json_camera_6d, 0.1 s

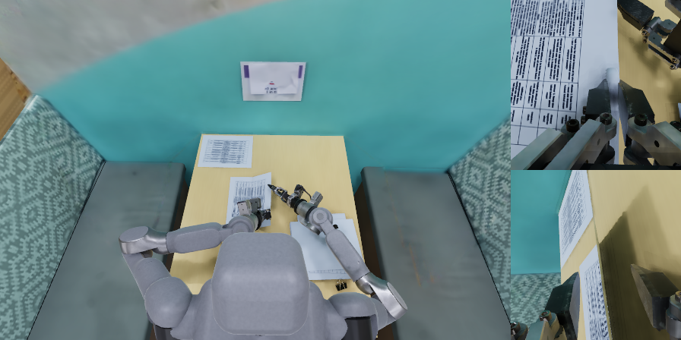R 76 85 1323, -63 -38 68, 47 51 72, 46. L 58 178 1246, 37 -10 92, 90 -22 -38, 9. Camera 1198, -2 -56 -83
{"right": {"position": [0.076, 0.085, 1.323], "rotation": [0.618, -0.774, 0.140, 0.472, 0.507, 0.721], "gripper": 0.046}, "left": {"position": [0.058, 0.178, 1.246], "rotation": [-0.240, -0.971, -0.013, 0.899, -0.217, -0.381], "gripper": 0.009}}

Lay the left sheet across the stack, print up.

{"right": {"position": [0.070, 0.079, 1.331], "rotation": [0.620, -0.773, 0.139, 0.471, 0.507, 0.721], "gripper": 0.002}, "left": {"position": [0.058, 0.178, 1.246], "rotation": [-0.238, -0.971, -0.012, 0.899, -0.215, -0.381], "gripper": 0.000}}
